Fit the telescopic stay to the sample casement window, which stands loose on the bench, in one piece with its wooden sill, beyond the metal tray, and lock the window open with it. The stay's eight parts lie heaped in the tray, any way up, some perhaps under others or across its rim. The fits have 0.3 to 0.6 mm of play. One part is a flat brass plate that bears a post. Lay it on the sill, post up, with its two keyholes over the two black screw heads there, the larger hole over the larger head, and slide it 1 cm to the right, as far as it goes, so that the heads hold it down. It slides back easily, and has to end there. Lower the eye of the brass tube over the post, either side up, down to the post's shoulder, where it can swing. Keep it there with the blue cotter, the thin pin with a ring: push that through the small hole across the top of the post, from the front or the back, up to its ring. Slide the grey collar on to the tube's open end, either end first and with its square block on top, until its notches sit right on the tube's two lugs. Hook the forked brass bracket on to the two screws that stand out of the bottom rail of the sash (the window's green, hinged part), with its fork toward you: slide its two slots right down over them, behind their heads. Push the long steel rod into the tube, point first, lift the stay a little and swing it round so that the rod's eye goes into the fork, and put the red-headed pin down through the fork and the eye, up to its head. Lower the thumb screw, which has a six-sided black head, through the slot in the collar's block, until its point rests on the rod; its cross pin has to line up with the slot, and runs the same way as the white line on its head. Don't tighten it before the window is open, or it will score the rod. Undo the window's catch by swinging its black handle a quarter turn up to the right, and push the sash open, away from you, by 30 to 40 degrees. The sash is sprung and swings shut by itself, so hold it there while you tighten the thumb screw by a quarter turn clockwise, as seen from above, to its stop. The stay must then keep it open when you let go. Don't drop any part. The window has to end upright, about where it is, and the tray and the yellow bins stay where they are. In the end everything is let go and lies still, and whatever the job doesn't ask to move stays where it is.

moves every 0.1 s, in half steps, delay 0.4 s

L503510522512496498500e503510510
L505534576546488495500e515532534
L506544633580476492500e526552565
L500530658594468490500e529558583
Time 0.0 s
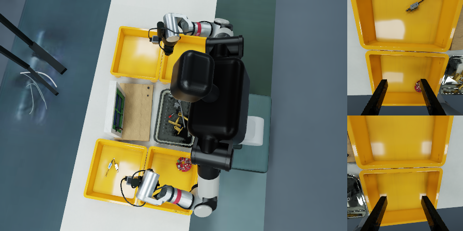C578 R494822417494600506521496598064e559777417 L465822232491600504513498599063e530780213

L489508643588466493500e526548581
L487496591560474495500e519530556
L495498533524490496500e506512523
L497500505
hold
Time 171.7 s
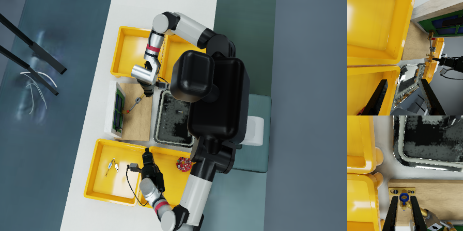C578 R465844362501600502492502400019e493743407 L464833268487571570487429569063e504736198

R494500499
R494500499
R494500501
R494500501
R494500501
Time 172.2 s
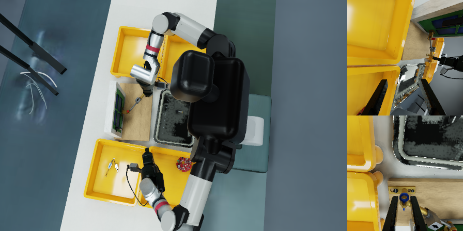C578 R464844362501600502492502400019e492743406 L464833268487571570487429569063e504736198

R500500500
hold
hold
hold
hold
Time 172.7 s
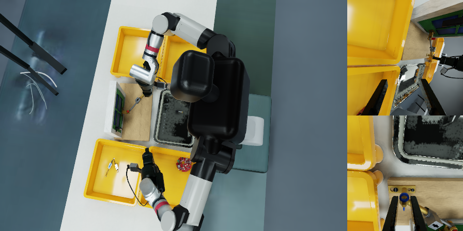C578 R464843362502600502492502400019e492743406 L464833268487571570487429569063e504736198

R500500500500500500514
R500500500500500500509
R500500500500500500506
hold
hold
hold
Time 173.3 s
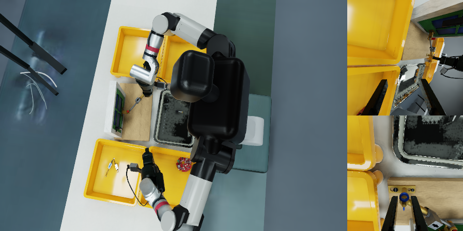C578 R464843362501600502492502400025e492743406 L464833268487571570487429569063e504736198

R500492500
R500486500
R498466500
R498450498
R495448497
R497454496
R498474498
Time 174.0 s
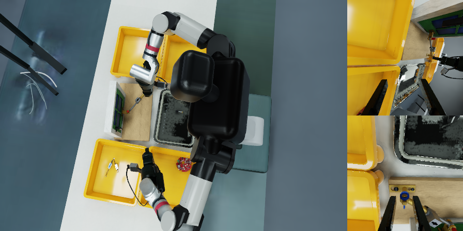C578 R464841363501600502492502400028e492741406 L464833268487571570487429569063e504736198

R498490498
hold
hold
R518516483499500492500e497516490
R568556443494500475500e491560469
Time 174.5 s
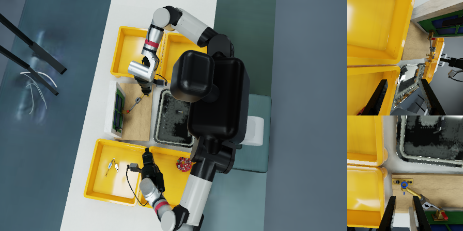C578 R463832362501600502492502400028e492737408 L464833268487571570487429569063e504736198

R633592393489500455500e495608442
R674596365486502446500e509630426
R672572367484504448500e521620428
R620538409489502465500e523578450
R549512462496500486500e511532480
R509502493
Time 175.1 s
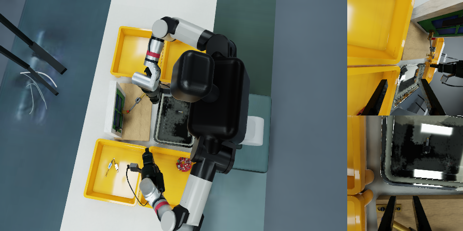C578 R482845347524597497491499400028e492749401 L464833268487571570487429569063e504736198

hold
hold
hold
R504510497502502490510
R510520497503502481510
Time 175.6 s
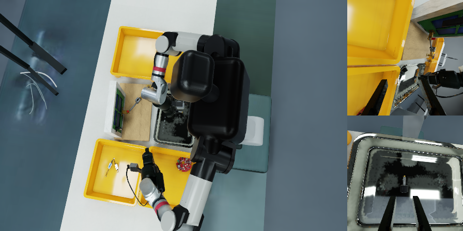C578 R502852332543590491489495401028e495765391 L464833268487571570487429569063e504736198

R508516497502502488506
R506512497
R508514497e495496493
R512516498e495496493
R508516501
R508512499
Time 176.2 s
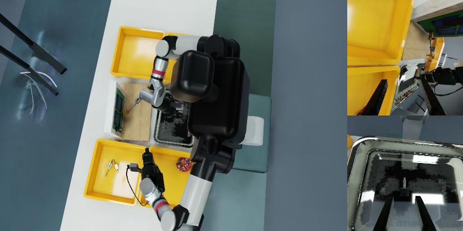C578 R503855332550586492488498401038e495767388 L464833268487571570487429569063e504736198

R506508499
R504508499
R504508499
R504504499
hold
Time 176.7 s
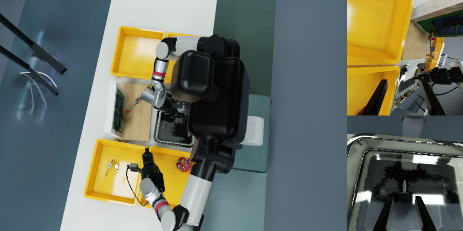C578 R505858332550586492488498401038e495768386 L464833268487571570487429569063e504736198

R502502498500498500462
R502502498500498500462
R502500500500500500478
R500500502500500500479
R500500502500500500479
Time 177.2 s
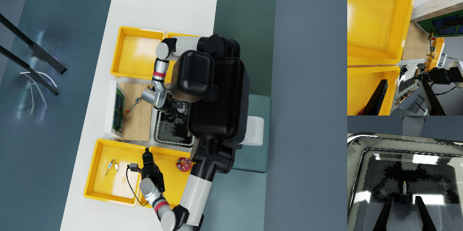C578 R506859332550586492488498401030e495768386 L464833268487571570487429569063e504736198

R500500500500500500479
R500496500
R500490500
R498480500
R498472500
R498468498
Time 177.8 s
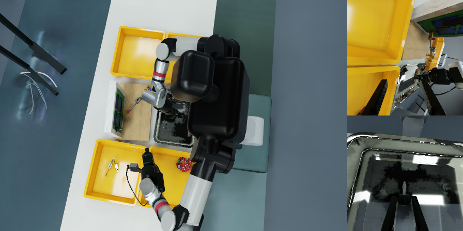C578 R506859332550586492488498401022e495768386 L464833268487571570487429569063e504736198

R498466498
R498480498e489480506
R498494498e492486499
hold
hold
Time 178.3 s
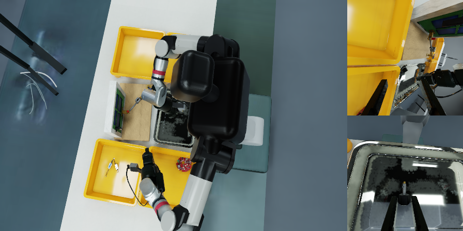C578 R506854332550586493488498401022e494765388 L464833268487571570487429569063e504736198

hold
R499498496e500498502
R500496490494498501490e499496504
R501496482486496502490e499496506
R502494475480496503490e500494510
R503492467474494504490e500492512
R502488461468494505490e500492512
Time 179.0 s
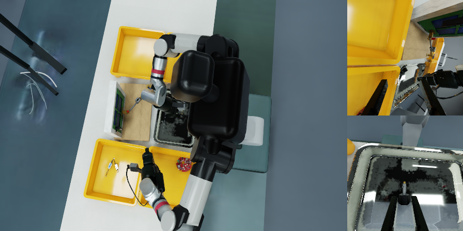C578 R506852331550586492489497401022e493763389 L464833268487571570487429569063e504736198

R499484456466494505490e500490514
R495480452463494510490e498488512
R490476449460494514490e498486516
R486472449458496516490e501486518
R480466448458498518490e501486518
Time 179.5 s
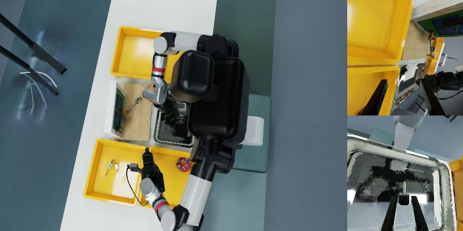C578 R506850322548584474494473404022e493761391 L464833268487571570487429569063e504736198

R472462452459500522490e501484520
R465460455460504528490e501484522
R458460462462508532490e501482522
R451458471467510535490e501482522
R440458481473512538490e503482522
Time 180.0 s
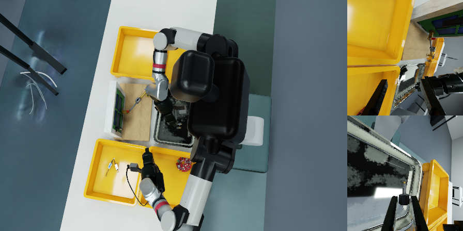C578 R502842307537574444506438422022e493758395 L464833268487571570487429569063e504736198

R434460490478514542490e503482522
R430462503482518543490e503480522
R428466517490520544490e503480522
R426472529497522545490e503480520
R421476542505526544490e505480521
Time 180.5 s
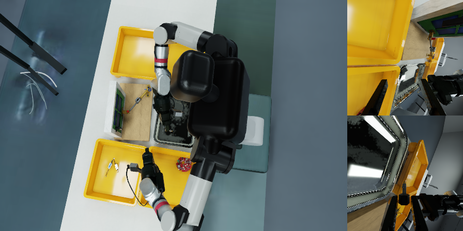C578 R488831299508560420525422443022e493753401 L464833268487571570487429569063e504736198

R427480553511524543490e507482521
R432482561516524538490e507482519
R440488570521524535490e507482517
R446490573523522533490e506484515
R455492578527520528490e506486515
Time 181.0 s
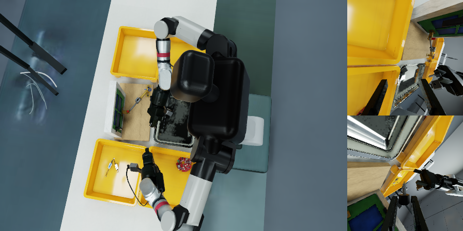C578 R467823306468552421546435439022e494749406 L464833268487571570487429569063e504736198

R461494579530520526490e506486515
R469494577530518522490e506488513
R477494572527516516490e506488511
R482496565526514514490e505490509
R488496554524512511490e503492508
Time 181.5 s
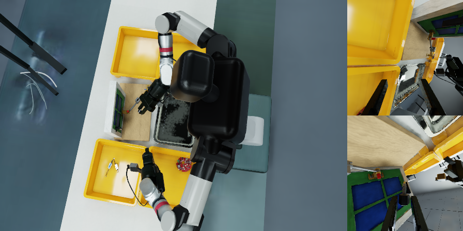C578 R452820325436551443547467418022e496744411 L464833268487571570487429569063e504736198

R492496544517508507490e503492508
R495496531513506506490e503494506
R499498518509504503490e503498504
R501500506e500498502
hold
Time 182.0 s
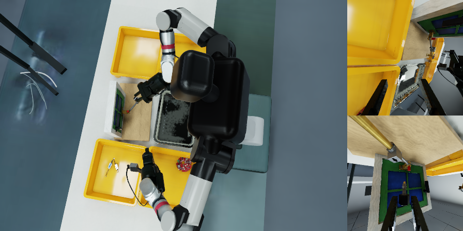C578 R447819342423553465538495408022e497742413 L464833268487571570487429569063e504736198

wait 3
R498522500498498502490e502516498
R498566500498492502490e507546491
R510584500502490500490e510554488
R510548502e505530493
R506514497
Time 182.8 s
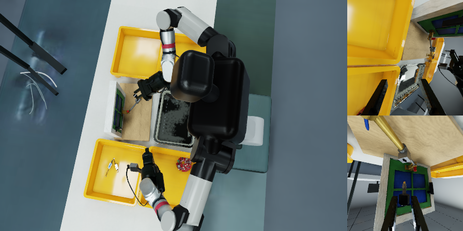C578 R446819346421552469537500407022e498742414 L464833268487571570487429569063e504736198

R501502496
R501500496
hold
hold
hold
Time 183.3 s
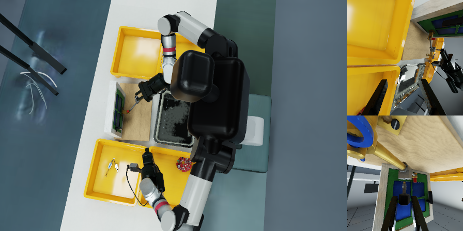C578 R447830346422552466541501409022e499749412 L464833268487571570487429569063e504736198

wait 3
R500502500
R500504500
R500506500
R502506500
R502506500
R500506500e509508507
R500506500502500498490e509508507
R499504504
R499502504
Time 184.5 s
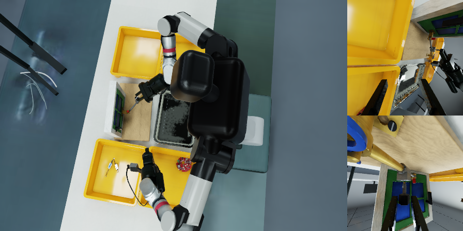C578 R447831346422552465541501409022e499750412 L464833268487571570487429569063e504736198

R499504504
R499504504
R500504502
R500506500
R500506500
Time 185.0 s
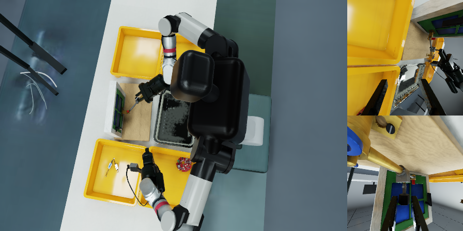C578 R447832345423553465541501409022e500751412 L464833268487571570487429569063e504736198

R500504502
R500504502
R500506500
R500506500
R500504500
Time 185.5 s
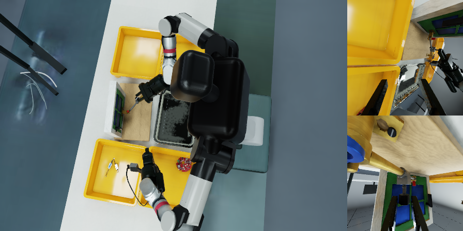C578 R447833346423553466541501409022e500752412 L464833268487571570487429569063e504736198

R500504502
R500506500
R500506500
R502504500
R502506502
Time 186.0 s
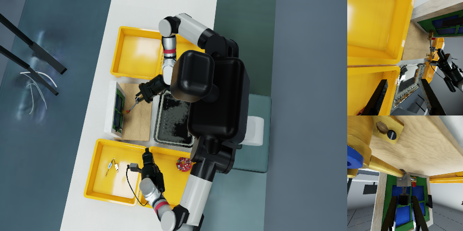C578 R447834346423553466541501409022e500752412 L464833268487571570487429569063e504736198

R500506502
R500506500
R500506500
R502506500
R502506500
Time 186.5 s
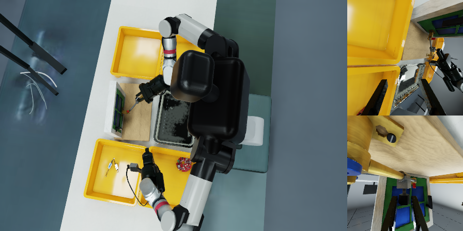C578 R447835346422553466541501409022e500753411 L464833268487571570487429569063e504736198

R500506500
R502504502
hold
hold
hold
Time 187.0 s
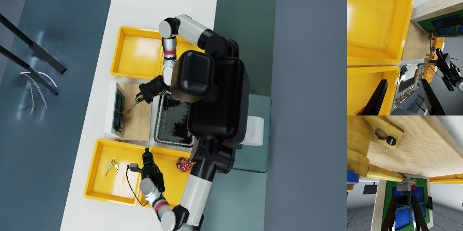C578 R447836346422553466541501409022e500754411 L464833268487571570487429569063e504736198

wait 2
R500502500500500500514
R500500500500500500509
R505496503500500500506
R509490505
R518478511
R528468514
R520462511
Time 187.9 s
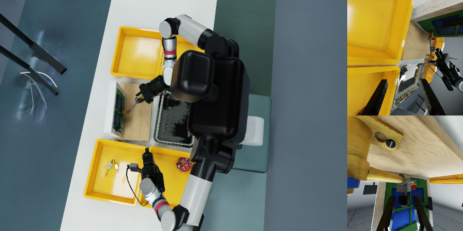C578 R447837346423553465541501409031e501754411 L464833268487571570487429569063e504736198

R509462507
R501476504
R496492503
R496496503
R496496503
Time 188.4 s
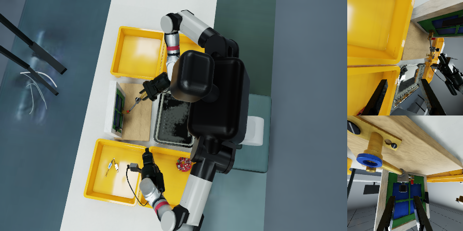C578 R453830348423553465541500409030e502751415 L464833268487571570487429569063e504736198

R496496503
R494496501
R496496501
hold
R498498498e500500498
R496498488496496501500e497498496
R494496473492492499500e493498495
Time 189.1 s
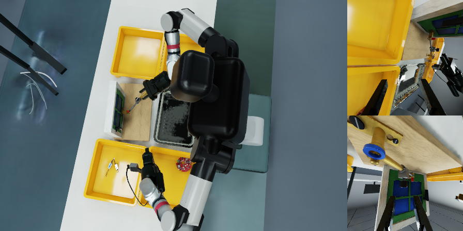C578 R453829348423553465541501409030e503749416 L464833268487571570487429569063e504736198

R494496460491488497500e491496491
R493492451487484496500e488494490
R494492444485480494500e486492488
R495492440487478492500e481490485
R498492436488476490500e481488483
R500492433488472488500e479488481
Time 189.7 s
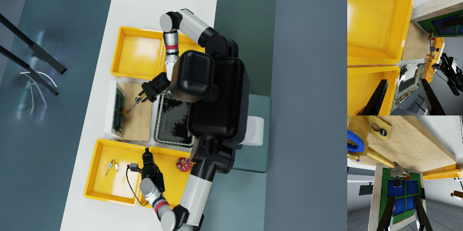C578 R452828342426552457547495412030e501748415 L464833268487571570487429569063e504736198

R505494437492472485500e479486479
R508496444496472484500e478484477
R512498448499470482500e478484475
R514504459505470481500e478482473
R514506470509474480500e478480473
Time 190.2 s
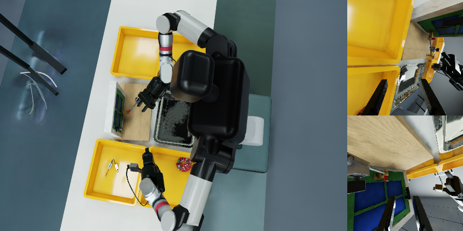C578 R452826326444553436564479426030e497745411 L464833268487571570487429569063e504736198

R512510484515476480500e477480471
R507512495521478479500e479478471
R501512508527482480500e479476469
R497510521530486481500e481476470
R491508532532490483500e483476470
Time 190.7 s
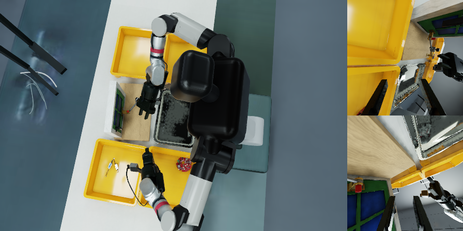C578 R457828316473564428575467443030e491740405 L464833268487571570487429569063e504736198

R486506541536494484500e483476470
R479500546539498488500e486476472
R473492551539502492500e488476474
R472486553538504494500e490478475
R470482553536506495500e490478475
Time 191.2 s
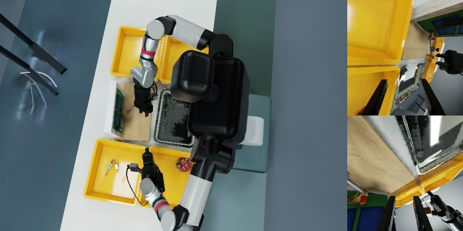C578 R457832322496584446576467443030e486734397 L464833268487571570487429569063e504736198

R470478553534510497500e492480477
R469476549531510501500e493482481
R472476543527510502500e495484483
R477476536522510501500e495486483
R482478527518508501500e496490486
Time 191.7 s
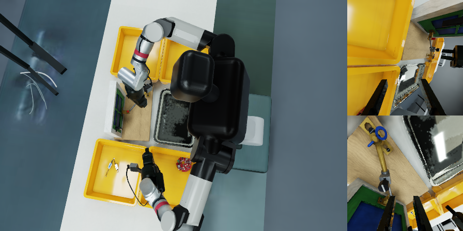C578 R451829337502598479571484431030e483729391 L464833268487571570487429569063e504736198

R487484520514506502500e499494490
R493490509508502501500e499496494
R496496503e499498496
hold
hold
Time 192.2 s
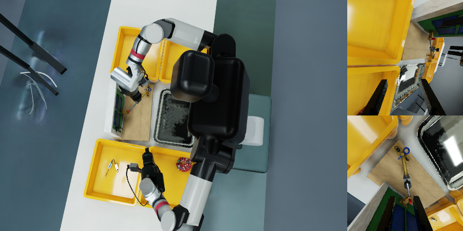C578 R445823348500600501564501423030e482725387 L464833268487571570487429569063e504736198

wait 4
L499500504498502502500e498500500
L490502514496504513500e496504503
L480500527495506523500e494508503
L476494540495510533500e491510505
L469486549492512542500e489512508
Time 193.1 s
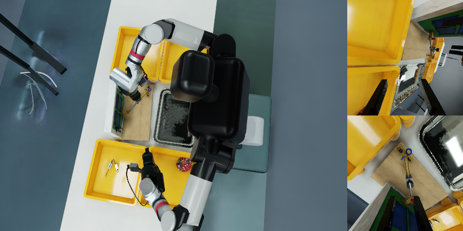C578 R444822349500600504564503423030e482725386 L464833268487571569487429570063e503737198

L466478556492510544500e487514508
L465466562493510548500e487514510
L469456559495508547500e487514510
L472450555498506543500e487512508
L477452546497506537500e489510508
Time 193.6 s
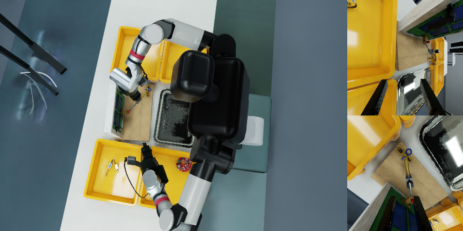C578 R444822349500600504564503423030e482725386 L457831276471569566513435575063e502738199

L483460537498504529500e491508507
L493474523500500516500e493504505
L500490510e496502503
L501498504
hold
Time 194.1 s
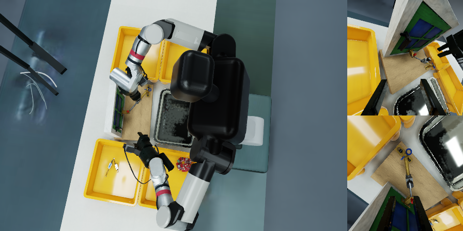C578 R444822349500600504564503423030e482725386 L448820289449557565541449576063e499741201

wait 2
L497500509501502504500e500508502
L491502524500504514500e501532508
L482504539500504526500e506562515
L473504549501502534500e517586522
L464502546500494540500e531602530
